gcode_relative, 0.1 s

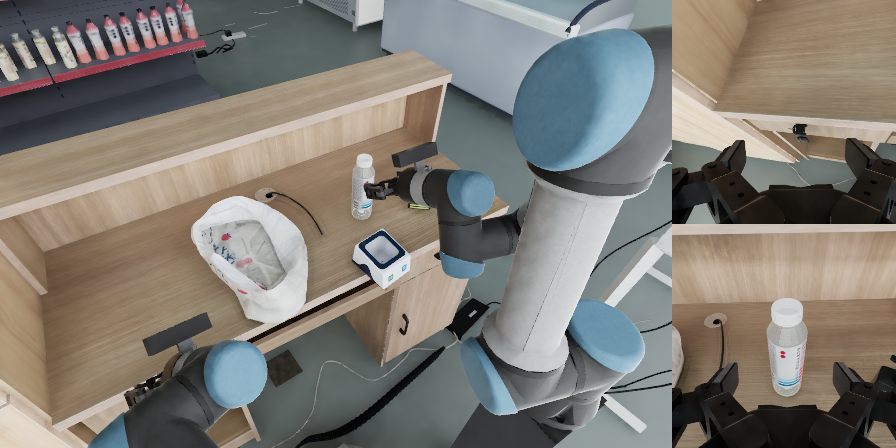R 505 -278 180, 85 -1 -52, -2 -100 -1, 85. L 339 285 99, 57 37 -73, 22 -93 -31, 85. Camera -66 184 777, 60 -35 -71, -51 -86 0

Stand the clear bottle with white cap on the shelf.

T1 G91 G1 X0.4 Y0.5 Z-0.2 A-0.2 B-0.1 C0.1 S84.9
T2 G91 G1 X0.0 Y0.0 Z0.0 A0.0 B0.0 C0.0 S85.0
